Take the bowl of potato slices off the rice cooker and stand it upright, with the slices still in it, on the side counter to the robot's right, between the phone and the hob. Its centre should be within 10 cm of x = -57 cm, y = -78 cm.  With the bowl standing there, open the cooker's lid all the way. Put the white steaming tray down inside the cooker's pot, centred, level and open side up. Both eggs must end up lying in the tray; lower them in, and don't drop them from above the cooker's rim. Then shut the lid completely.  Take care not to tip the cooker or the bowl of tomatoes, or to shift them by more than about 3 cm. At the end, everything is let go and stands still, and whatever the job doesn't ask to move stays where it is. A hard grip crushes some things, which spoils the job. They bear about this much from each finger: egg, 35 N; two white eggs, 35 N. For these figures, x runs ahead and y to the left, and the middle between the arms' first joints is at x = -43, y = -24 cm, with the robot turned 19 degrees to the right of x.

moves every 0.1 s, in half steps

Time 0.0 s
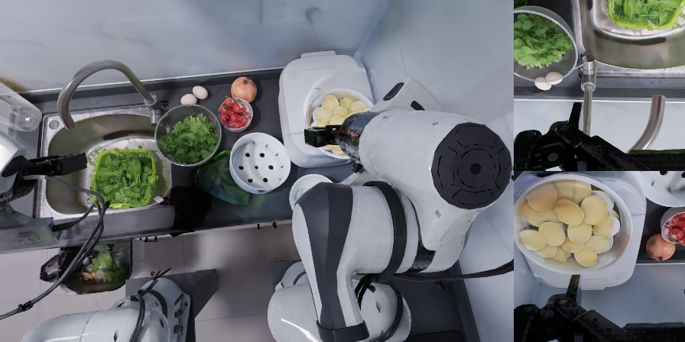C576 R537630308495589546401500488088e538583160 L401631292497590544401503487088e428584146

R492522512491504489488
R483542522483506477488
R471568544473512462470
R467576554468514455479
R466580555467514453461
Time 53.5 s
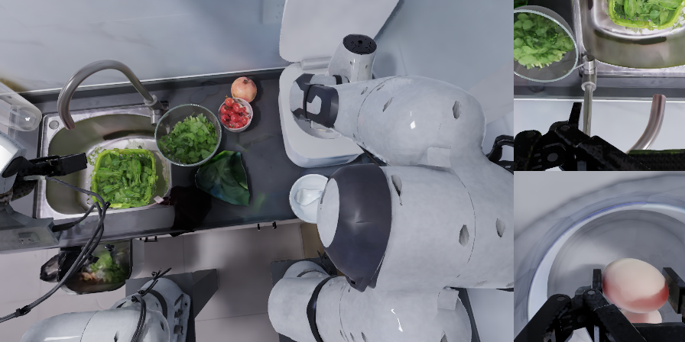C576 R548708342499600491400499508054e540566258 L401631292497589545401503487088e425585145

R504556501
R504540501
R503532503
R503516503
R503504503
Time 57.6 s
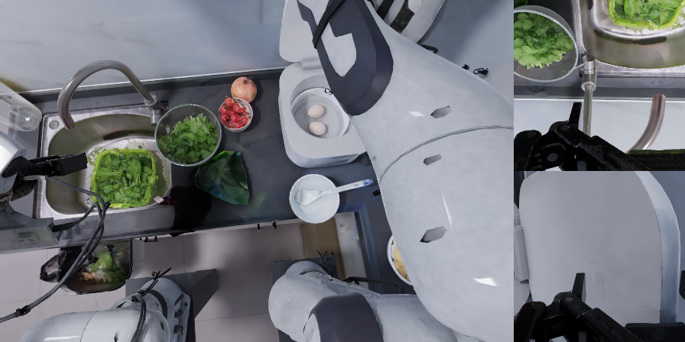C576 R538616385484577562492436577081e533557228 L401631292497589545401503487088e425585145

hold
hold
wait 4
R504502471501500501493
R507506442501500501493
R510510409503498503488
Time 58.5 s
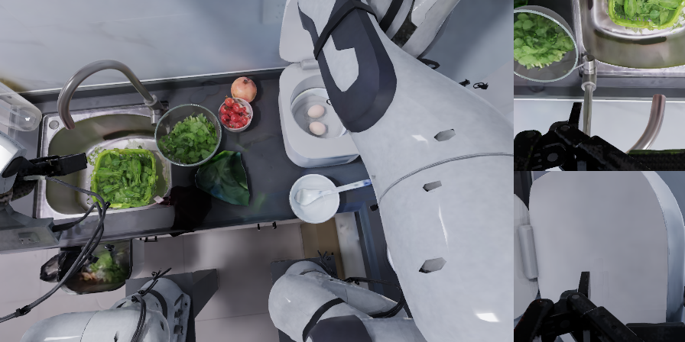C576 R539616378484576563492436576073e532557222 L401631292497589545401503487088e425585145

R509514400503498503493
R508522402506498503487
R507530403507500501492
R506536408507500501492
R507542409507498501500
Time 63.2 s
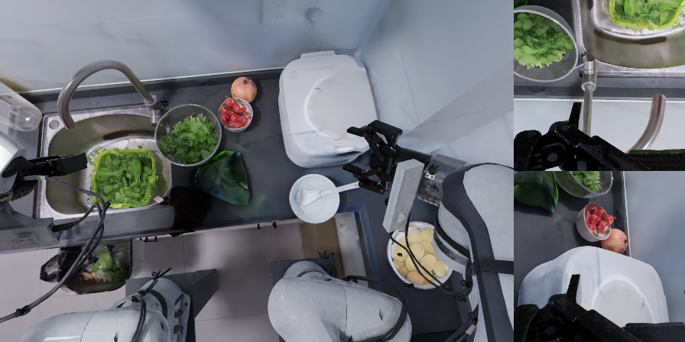C576 R545646304433555550493428569088e538575169 L401631292497589545401503487088e425585145

hold
hold
hold
hold
hold
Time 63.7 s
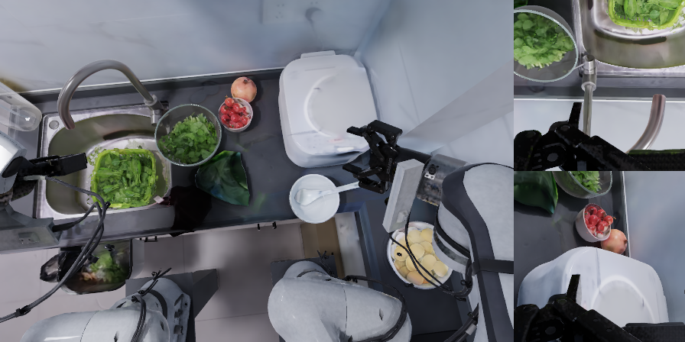C576 R545646304433554550493428569088e538575169 L401631292497589545401503487088e425585145

hold
hold
hold
hold
hold
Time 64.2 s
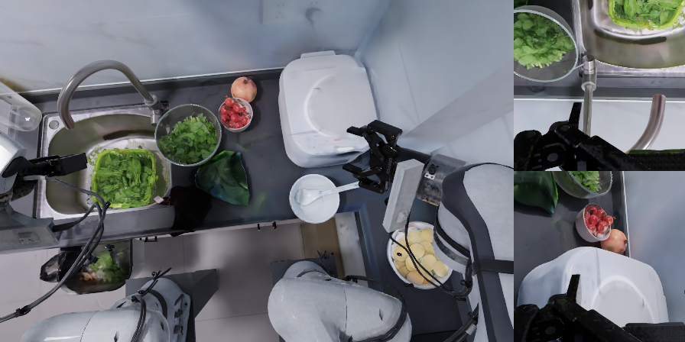C576 R545646304433554550493428569088e538575169 L401631292497589545401503487088e425585145

done
